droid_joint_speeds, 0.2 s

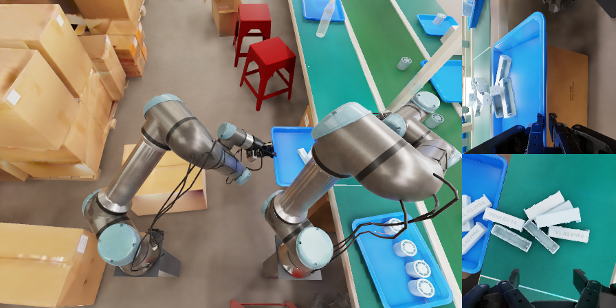R joints 35 -78 107 -119 -90 110, 412 -660 138, 0 0 -100, 27 -96 0, 79. L joints 40 -39 104 -198 -120 -62, 469 -249 -9, 0 -77 -64, -1 64 -77, 13. Camera -130 -31 1015, 50 -1 -86, 1 -100 2

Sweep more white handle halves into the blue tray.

[-0.06, 0.24, -0.18, -0.06, 0.00, -0.81, 0.19, 0.12, 0.08, -0.23, 0.20, -0.08, 0.10, 1.00]
